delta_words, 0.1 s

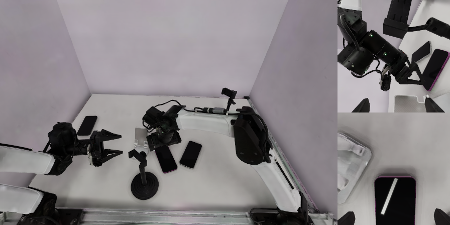R -20 605 471, -12 94 31, 93 0 36, 94. L -182 497 383, 98 8 16, -1 92 -38, 63. Camera 672, 1 66 75, 100 -2 0

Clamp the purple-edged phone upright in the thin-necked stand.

R right 0 L right 8 up 13 near 19 tipaway 7 cw 8 tipright 1 close 1
